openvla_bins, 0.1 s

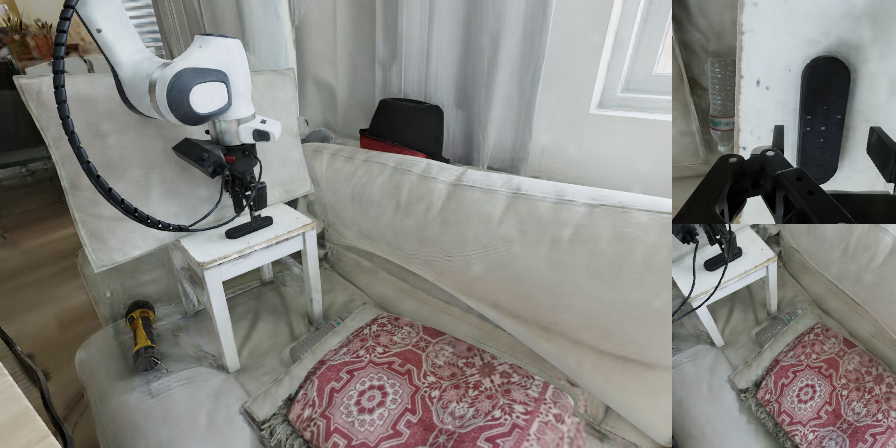R -189 -19 808, 2 85 53, -68 -38 63, 63. Camera 668, -8 -89 -46

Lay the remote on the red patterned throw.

128 130 129 128 128 128 184
